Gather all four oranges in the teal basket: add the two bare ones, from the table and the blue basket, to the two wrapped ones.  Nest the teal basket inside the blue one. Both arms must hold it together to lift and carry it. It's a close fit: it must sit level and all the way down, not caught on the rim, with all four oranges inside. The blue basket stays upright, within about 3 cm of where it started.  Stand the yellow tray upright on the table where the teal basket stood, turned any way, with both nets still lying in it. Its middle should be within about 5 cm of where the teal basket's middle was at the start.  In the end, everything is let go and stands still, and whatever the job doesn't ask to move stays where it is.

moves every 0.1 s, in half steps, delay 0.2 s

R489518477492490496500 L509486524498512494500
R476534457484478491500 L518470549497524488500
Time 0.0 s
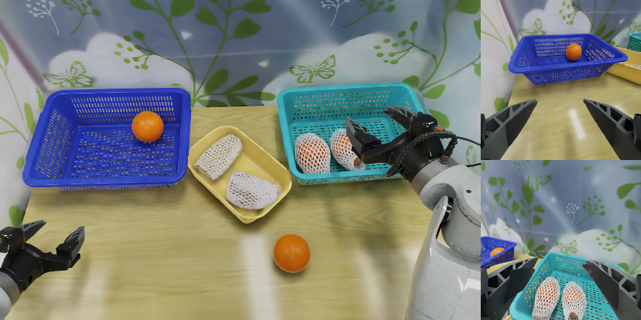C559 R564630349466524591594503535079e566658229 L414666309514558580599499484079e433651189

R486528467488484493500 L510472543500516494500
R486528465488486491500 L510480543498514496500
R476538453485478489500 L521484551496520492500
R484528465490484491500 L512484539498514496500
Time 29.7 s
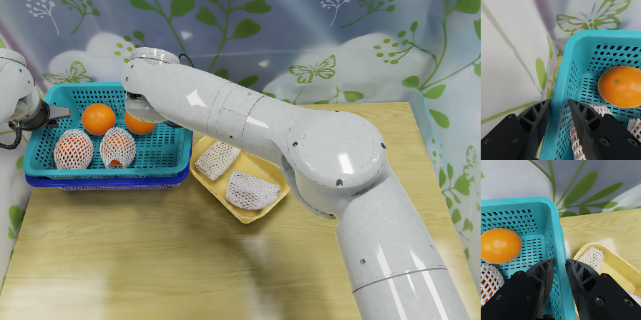C559 R474664368508591540599498485019e533592299 L389664367474590533596520522027e399578271

R500504498 L500502498
R500504498 L500502498
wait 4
R500502500500500500514 L502500500502502500514
R500502500500500500514 L502500500502502500507
R502500500500500500511 L500500498500500500505
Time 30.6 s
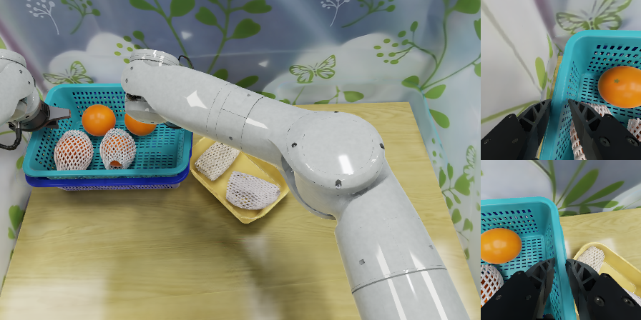C559 R474664368508591540599498485021e533592299 L389665367474590534596520521028e399578271

R508500502 L490506493
R508502502 L492506494
R506502502 L494506496
R504502502 L496504496
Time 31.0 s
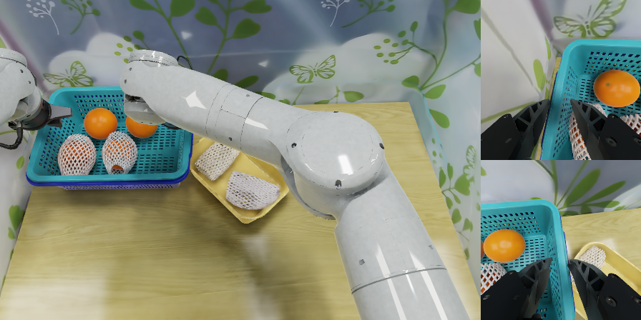C559 R473664368508591540599498485032e533592299 L389664367474590534596520521034e399578271

R502472494 L500480496498498500500
R503444484500498500500 L504456496496498502500
R505446480498490500500 L506456504498498502500
R513466475496484498500 L508472506496498500500
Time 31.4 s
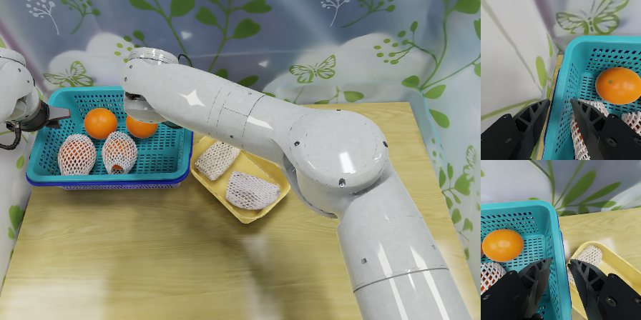C559 R474658366508591540599497487032e536589300 L389660366473591532595521522034e400577271

R524488463494474496500 L502480504
R530498455492466496500 L500478506498498502500
R535508452492464494500 L502480504e514482507
R533514452492464494500 L504482504e510480505
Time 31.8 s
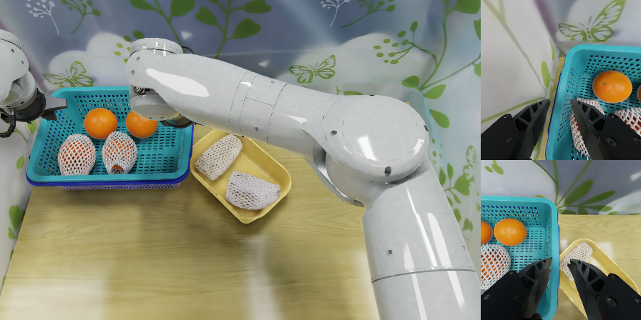C559 R480656358503593536600494507032e546586301 L390656367472592529595522523034e401574272

R529518449492464492500 L496482502
R527520449492464492500 L498486500
R521520445494464492500 L502486500502500500500
R521520445495464490500e530484496 L502488500
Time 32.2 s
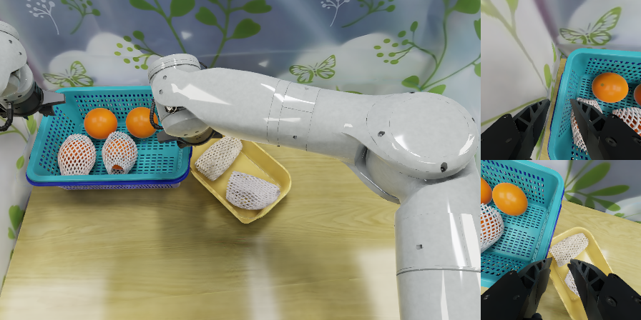C559 R484659349500595532595490531032e556585300 L390653367472591529595522523034e402572273

R515518447495466490500e520482497 L502488500
R512514459499472490500 L500490500e504480498
R508514464498478494500 L500492500e506480498
R503508478498488496500 L498492500
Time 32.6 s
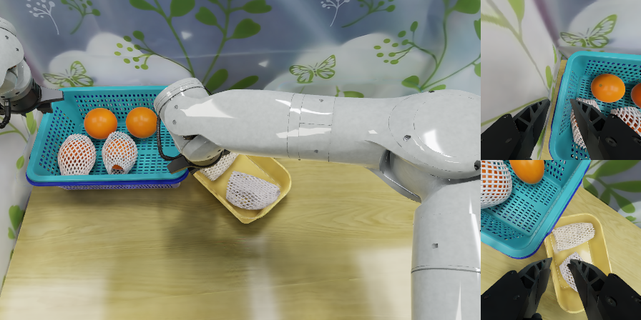C559 R488663339499596529584484552032e561583300 L390652367472591529595521523034e402571272

R503508482498490496500 L500494500
R501510480498488496500 L502496500
R501510480498488498500e500486498 L502496500
R503510484498490498500e500484498 Le508484502
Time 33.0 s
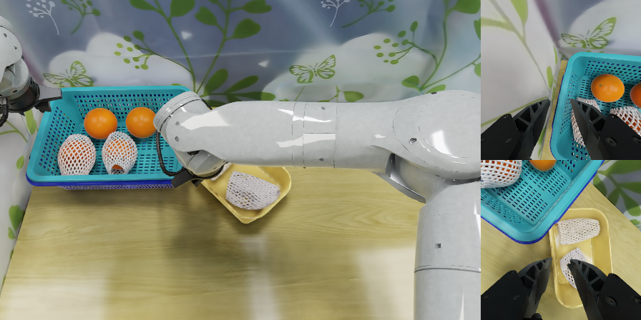C559 R488665334500596528578483560032e562583300 L390650367471591530595522523034e403568272

R505504490500492496500 L502496500e510482503
R501504490500494498500 L498494500
R501504490500494498500
R501506488500494498500 L504498502
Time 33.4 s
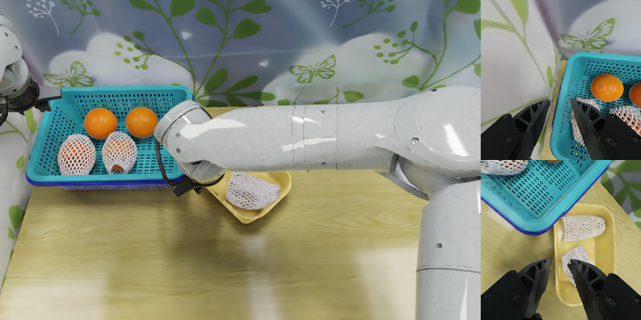C559 R489666332500596528574482564032e562581299 L389650367471591529595522523034e404567272

R501506488500494498500 L504498502
R500504492e496484500
R500502496e494484500 Le508488502
R500498500 Le508488502
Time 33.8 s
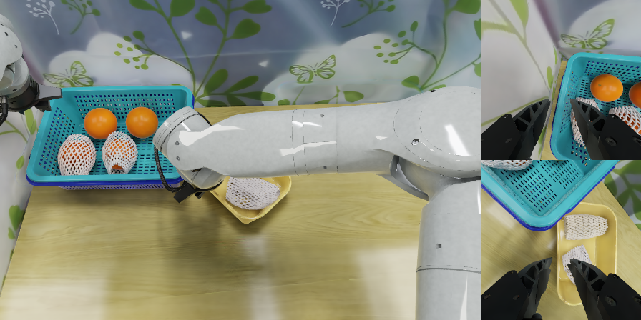C559 R489667330499596527572481567032e562581299 L390650367472591529595522523034e405566273

L494496500
R498502496
hold
hold
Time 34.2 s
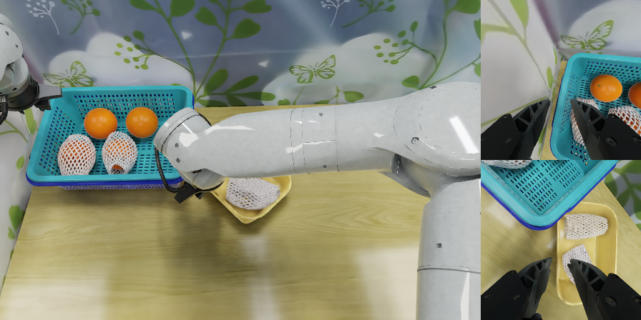C559 R489667330500596528572481567032e562579299 L390649367472591529595522523034e405565273

hold
hold
hold
hold
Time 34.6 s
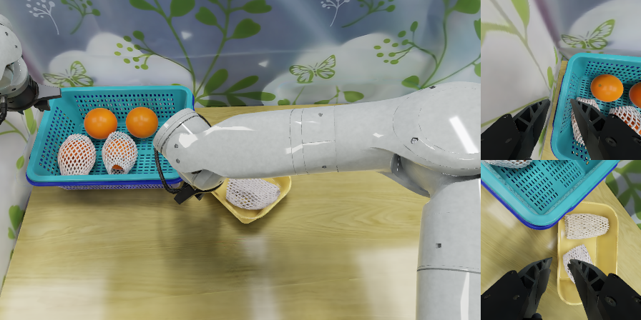C559 R489667330500596528572481567032e561580299 L390649367472591529595522523034e406565273

hold
R496522506500496500500
R491544512502494502500
R497560514
R499564514
R501550512
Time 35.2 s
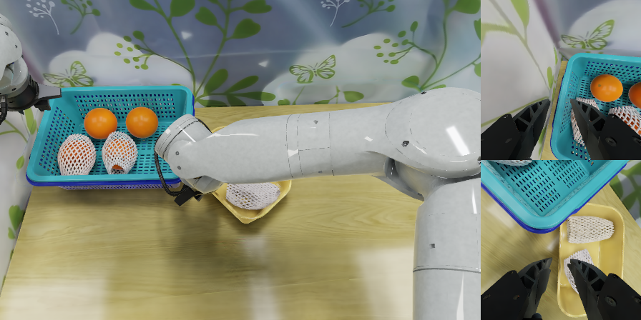C559 R487675333498596529570481569032e560585300 L390649367472591529595522523034e406565273

R502538508
R502518506500500500468
R502508502500500500468e492488502
R502502504500500500483e492484502
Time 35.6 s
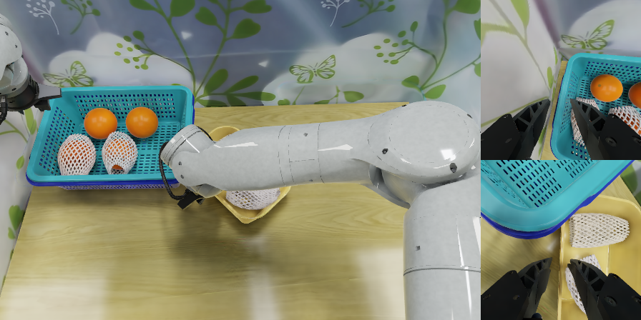C559 R487682334498596528570481569011e558588300 L390649367472591529595522523034e406565273

R504500504
R504500504
R502500504
R524474505
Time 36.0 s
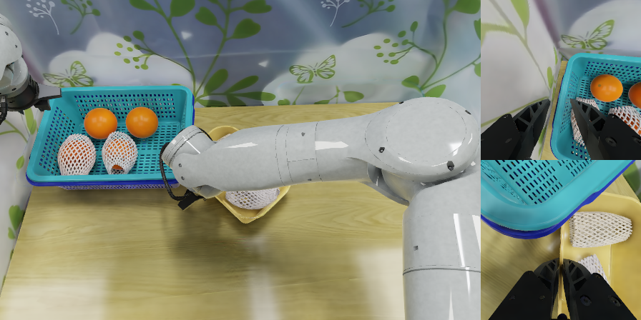C559 R487682334498596528570481569005e560586300 L390649367472591529595522523034e406565273

R544446508
R551428517
R547426514
R526454509
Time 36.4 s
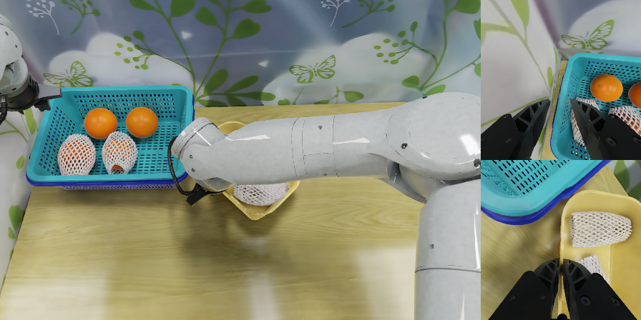C559 R495674335498596527570482569005e564583299 L390649367472591529595522523034e406565273

R506480506
hold
hold
hold
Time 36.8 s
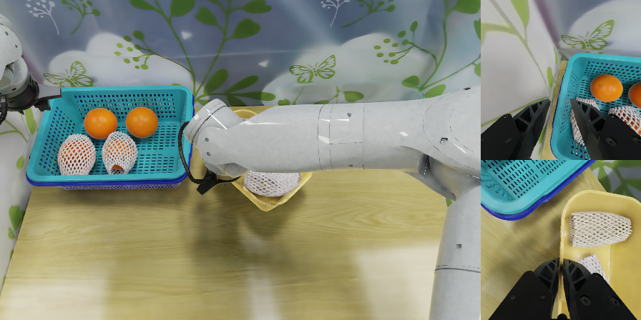C559 R498668336498596528570481569005e570578297 L390649367472591529595522523034e406565273

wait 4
R528500509
R555500521
R571500530502504500496
R543500516e523482489
R543500514e519478489
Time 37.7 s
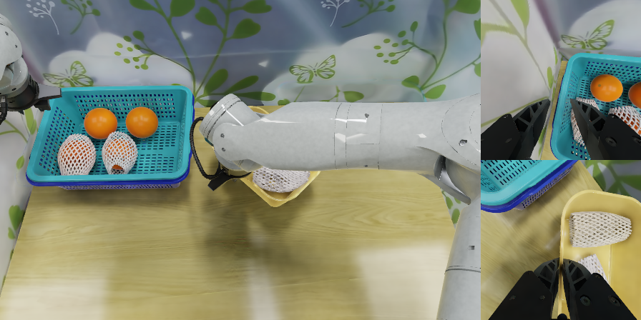C559 R507668340498596529570481569005e575578295 L390649367472591529595522523034e406565273

R557496525
R573498530500504498496
R545500518
R545500520e515480487
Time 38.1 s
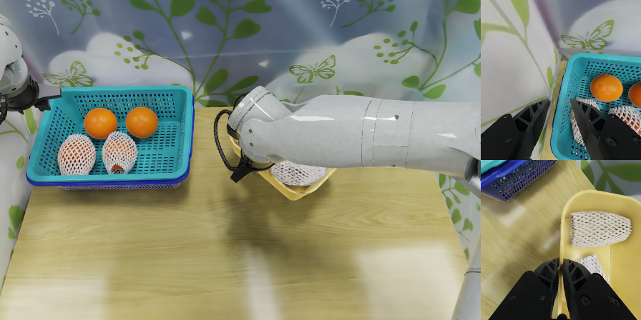C559 R518668343498596528571481568005e582575291 L390649367472591529595522523034e406565273

R557500523e521476483
R576496534502506498496
R547498520
R545502518
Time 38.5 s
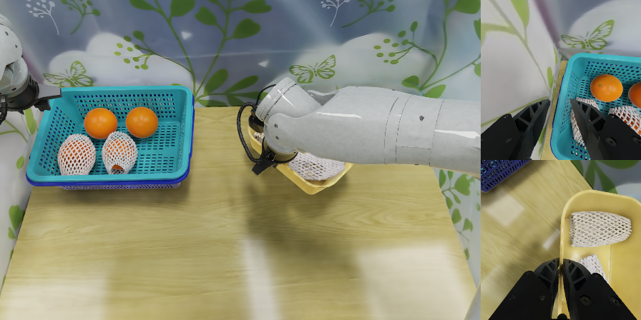C559 R529668348498596528572481567005e587573288 L390649367472591529595522523034e406565273

R557502523e513480485
R575502530e513474483
R549496523
R547502522502504498496
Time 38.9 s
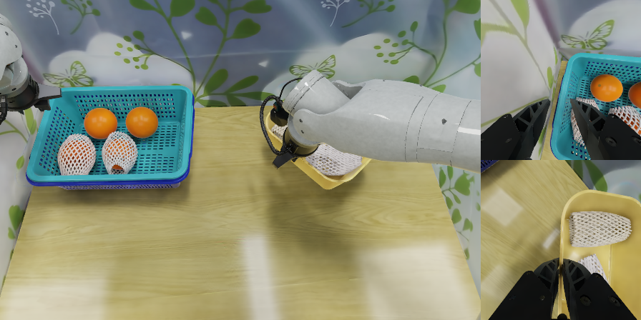C559 R539668352498596528572482567005e590572285 L390649367472591529595522523034e406565273

R557508525
R575510530e509488490
R565516525500504500496e500488496
R557518523
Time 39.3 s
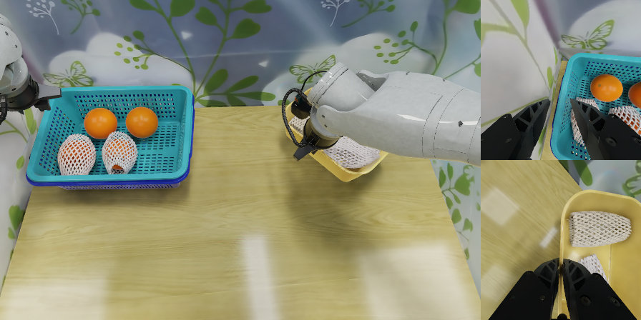C559 R550670356498596528573482566005e592571284 L390649367472591529595522523034e406565273

R531514514
R520522507
R512528507
R512532503e485500511
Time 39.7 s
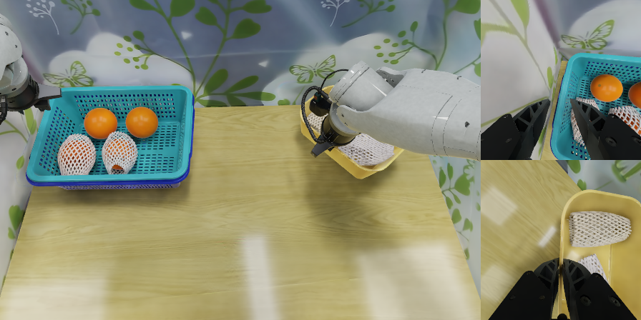C559 R556673359499596529573481566005e592570284 L390649367472591529595522523034e406565273

R508522500e486494509
R508514502
R504512504
R502516502
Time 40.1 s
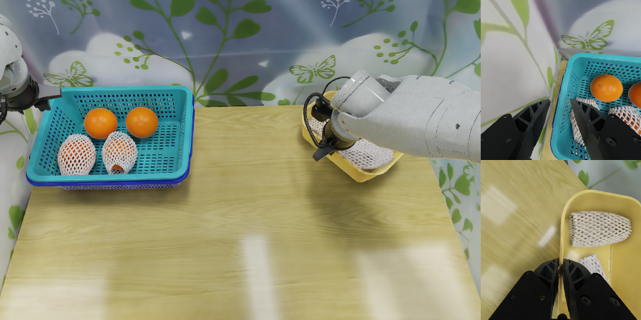C559 R558677359499596528573481566005e591571285 L390649367472591529595522523034e406565273

R502516500
R502514500
R502514502
R502510502502502500530
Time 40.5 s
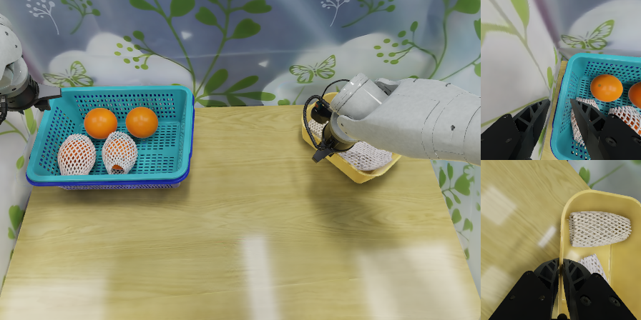C559 R558680359499596528573482566005e590572286 L390649367472591529595522523034e406565273

R502506502500502500530
R498504498500500500520e490492505
Re490490503
hold
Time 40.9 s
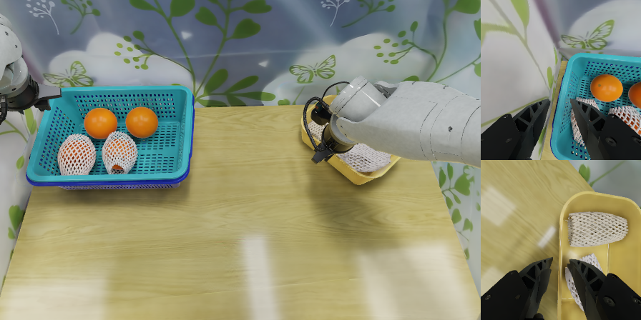C559 R558681359499596529574481565033e590573286 L390649367472591529595522523034e406565273

hold
hold
hold
hold
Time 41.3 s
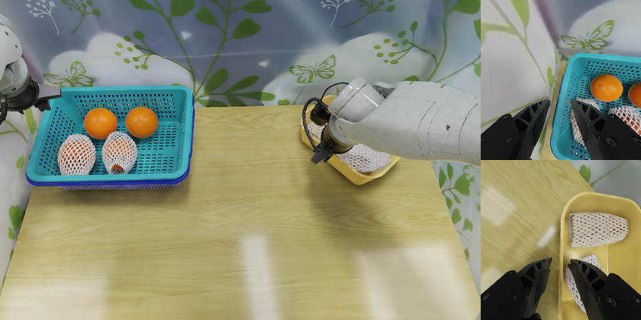C559 R558681359499596529573481565033e589572287 L390649367472591529595522523034e406565273

hold
hold
R501458490
R501418478
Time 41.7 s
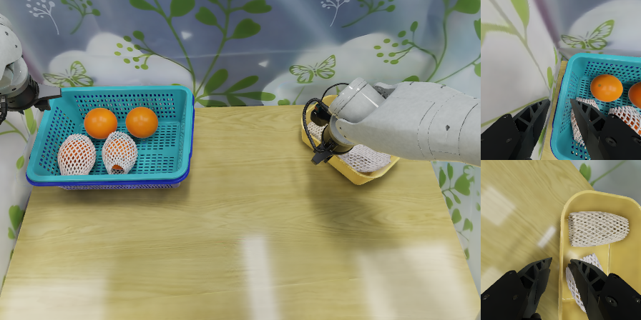C559 R558680358500596528573481565033e590569284 L390649367472591529595522523034e406565273

R499394478
R499396476
R499438488
R498478500
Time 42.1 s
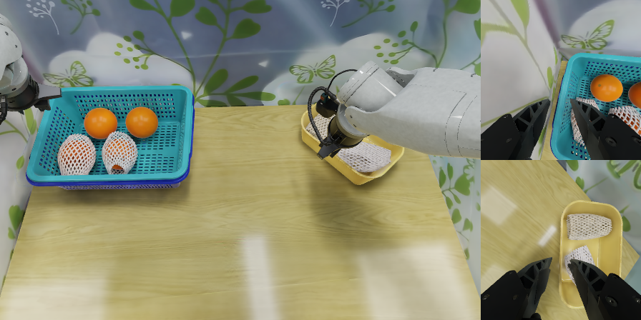C559 R558662354500596529573481565033e594564279 L390649367472591529595522523034e406565273

hold
hold
hold
hold
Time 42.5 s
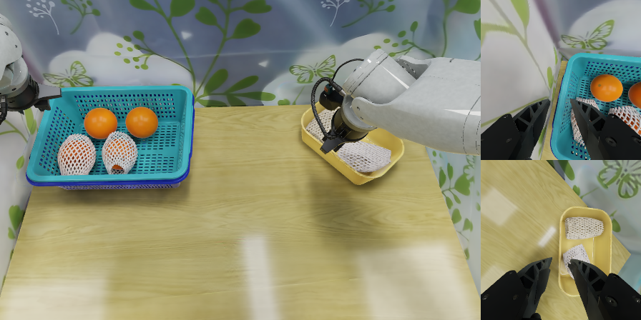C559 R558661354499596529573481565033e595562277 L390649367472591529595522523034e406565273

hold
hold
hold
hold
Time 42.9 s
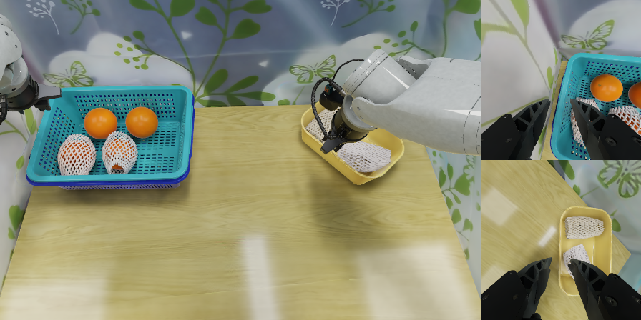C559 R558661353499596529573481565033e595562277 L390649367472591529595522523034e406565273

hold
hold
hold
hold
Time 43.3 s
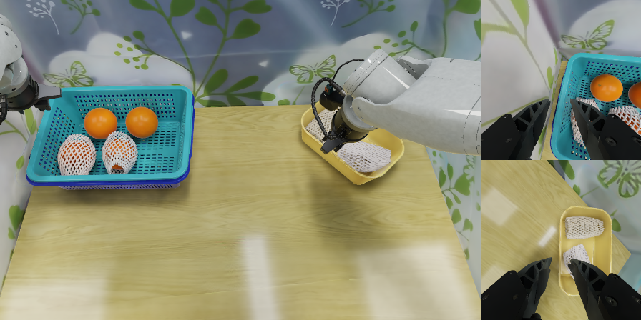C559 R558661353499596529573481565033e595562277 L390649367472591529595522523034e406565273

hold
hold
hold
hold
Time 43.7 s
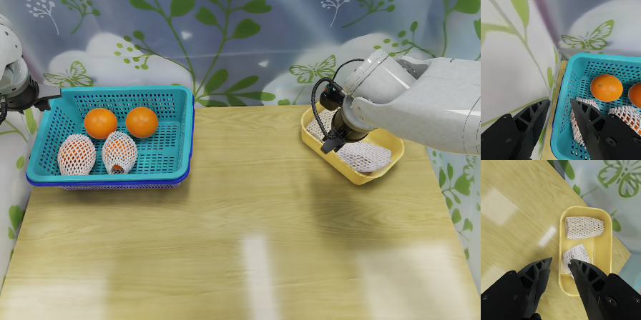C559 R558661353499596529573481565033e595562277 L390649367472591529595522523034e406565273

done
